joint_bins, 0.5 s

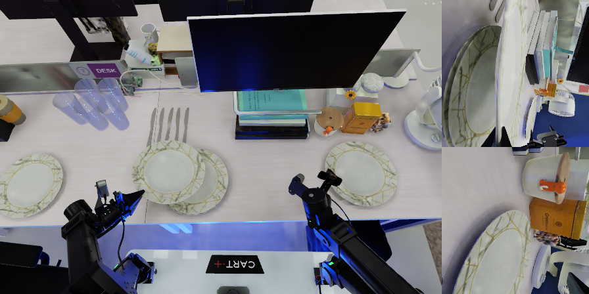R joints 27 53 21 -8 43 -59, 274 -295 100, 80 -35 -48, 44 -20 88, 87. L joints 44 69 31 -45 70 -8, 234 306 115, 69 -64 -34, 25 -23 94, 4. Camera 7 11 927, 43 4 -90, 0 -100 -4

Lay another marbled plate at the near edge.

149 150 130 159 104 110 255 170 141 137 99 124 163 0
